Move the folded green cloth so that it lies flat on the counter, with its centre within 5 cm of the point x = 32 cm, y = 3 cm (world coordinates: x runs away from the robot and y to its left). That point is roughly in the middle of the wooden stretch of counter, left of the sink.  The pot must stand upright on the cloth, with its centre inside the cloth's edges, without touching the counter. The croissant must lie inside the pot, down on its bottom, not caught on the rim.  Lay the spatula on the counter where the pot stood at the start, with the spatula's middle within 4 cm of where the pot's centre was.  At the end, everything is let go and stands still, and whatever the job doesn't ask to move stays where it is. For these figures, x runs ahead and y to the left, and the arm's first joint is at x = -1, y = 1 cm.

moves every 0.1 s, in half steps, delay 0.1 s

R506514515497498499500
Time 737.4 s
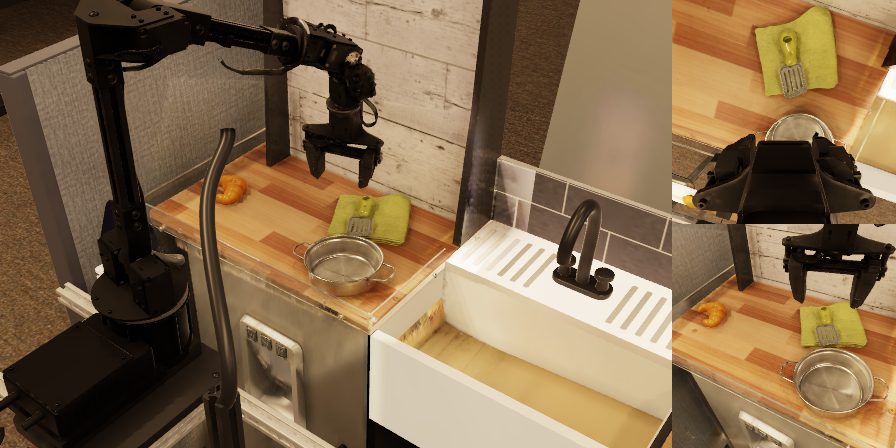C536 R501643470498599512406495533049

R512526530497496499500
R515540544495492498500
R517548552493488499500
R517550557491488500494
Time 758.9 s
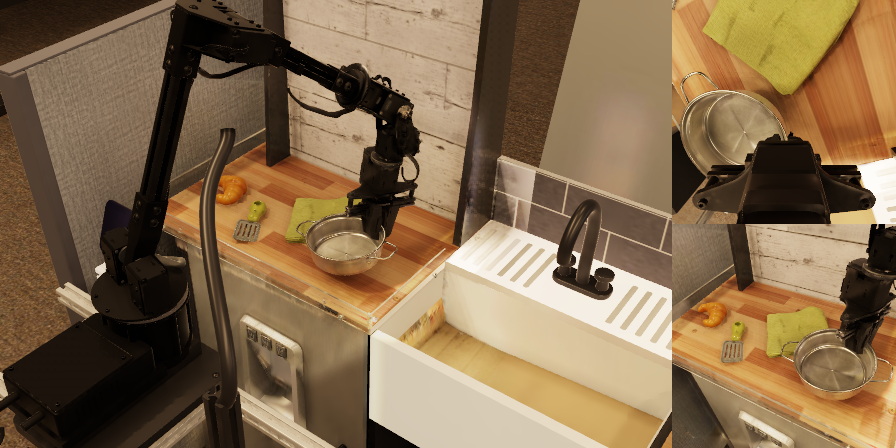C536 R511662469487599492411485458006

R491510564501534502496
R493510558499534503496
R493508538499520503496
R493510533501516502496
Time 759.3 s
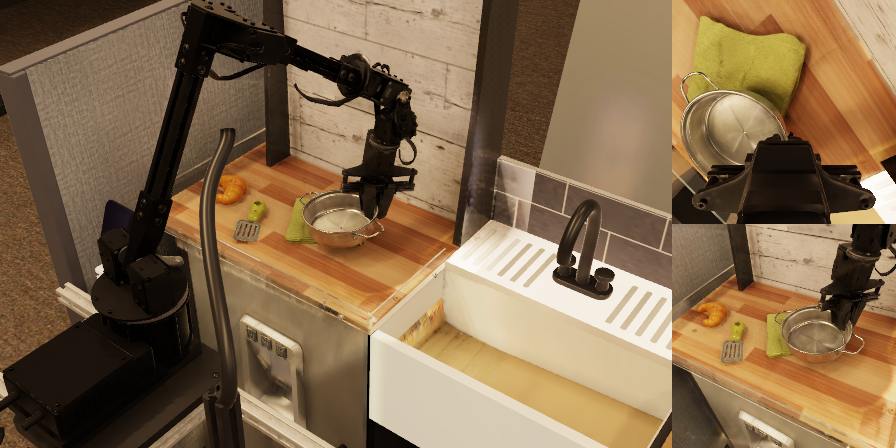C536 R510663480486599496404485477006

R495510532501520502496
R495510532500516504496
R493510529500514504496
R495508521501512502496
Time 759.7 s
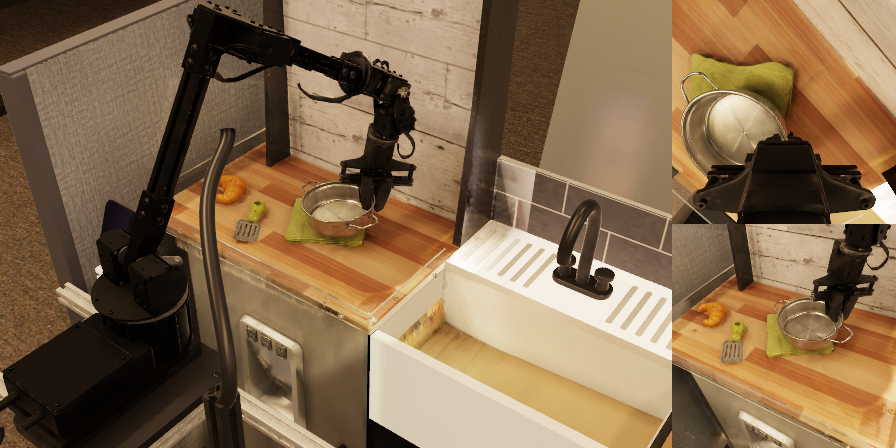C536 R510664485484599498402484489006

R496512514501508502496
R497518511
R496520509
R496520509501504502496
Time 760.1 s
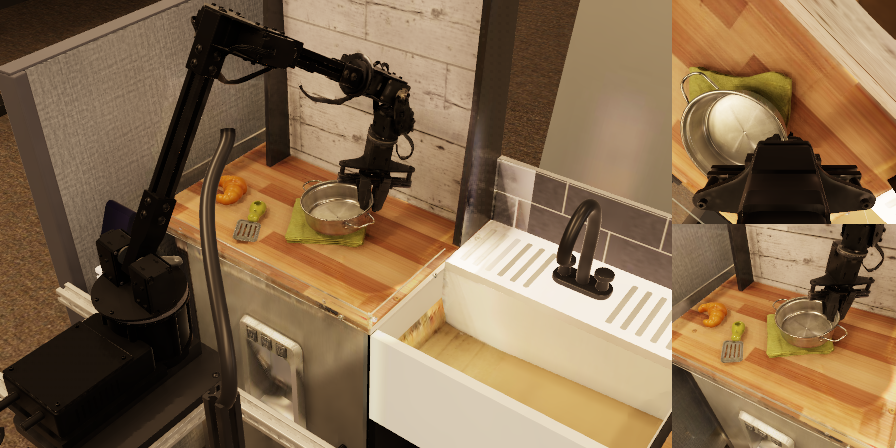C536 R509666486483598497402483491006

R497518511
R498514508500504500516
R498510505500504500516
R498508508501504502511
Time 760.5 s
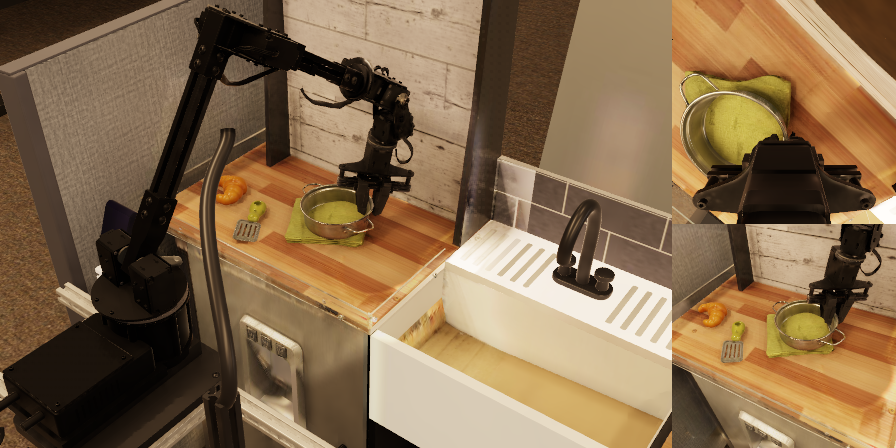C536 R509667486483599498402483493019

R498510505
R498510505
R497508504
R497506504
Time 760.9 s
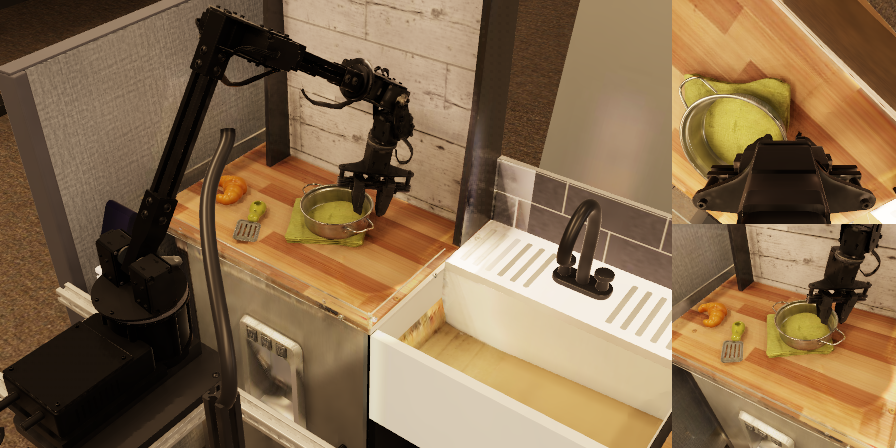C536 R509667487482598498402482494020

R499502503
hold
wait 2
R511472508504500495500
R523442517507500492500
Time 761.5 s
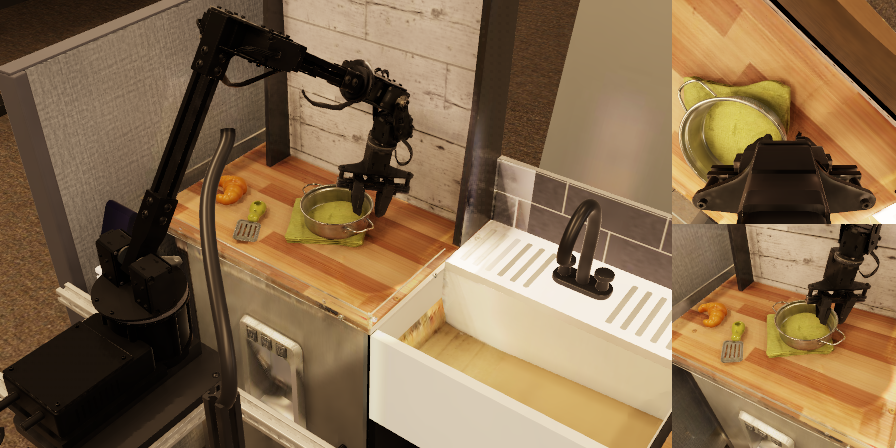C536 R510667488483599499402483494020

R499440519505496493500
R470448516502494495500
R444470519500492496505
R430486522500490496505
